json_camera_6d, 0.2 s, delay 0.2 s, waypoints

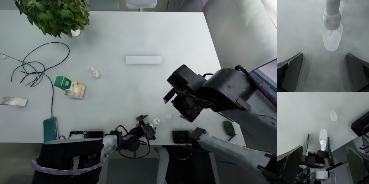R 172 76 425, 13 21 97, 70 67 -24, 86. L 77 189 559, 81 -40 42, 52 83 -20, 86. Camera 611, 0 -31 -95
{"right": {"position": [0.172, 0.076, 0.425], "rotation": [0.701, -0.711, 0.062, 0.702, 0.671, -0.237], "gripper": 0.086}, "left": {"position": [0.077, 0.189, 0.559], "rotation": [0.272, -0.384, -0.882, 0.516, 0.832, -0.204], "gripper": 0.086}}

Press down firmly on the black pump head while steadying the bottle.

{"right": {"position": [0.174, 0.070, 0.421], "rotation": [0.690, -0.722, 0.055, 0.712, 0.663, -0.231], "gripper": 0.087}, "left": {"position": [0.045, 0.194, 0.471], "rotation": [0.273, -0.445, -0.853, 0.508, 0.820, -0.265], "gripper": 0.087}}
